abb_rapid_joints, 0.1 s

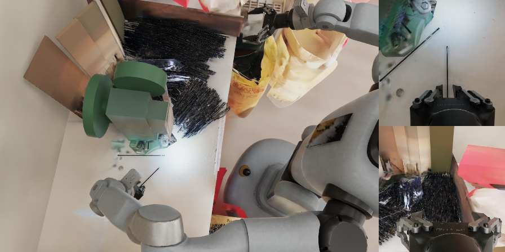R joints -107 40 55 124 48 -34 -6, 431 -349 217, 80 21 -56, 27 -96 1, 102. L joints 151 57 -45 -65 -53 -20 38, 490 323 15, -7 -25 -97, -97 26 0, 22. Camera 287 314 1270, 12 -22 -97, -87 -49 0
T_ROB_R: MoveAbsJ [-106.9,39.7,54.7,124.3,48.1,-33.8,-6.4], vmax, fine, tool0;
T_ROB_R: g_MoveTo 101.8;
T_ROB_L: MoveAbsJ [151.0,56.8,-45.2,-65.2,-52.8,-20.0,37.8], vmax, fine, tool0;
T_ROB_L: g_MoveTo 21.5;

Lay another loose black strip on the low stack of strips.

T_ROB_L: MoveAbsJ [151.5,57.0,-45.3,-64.8,-52.6,-20.0,37.4], vmax, fine, tool0;
T_ROB_L: g_MoveTo 22.0;
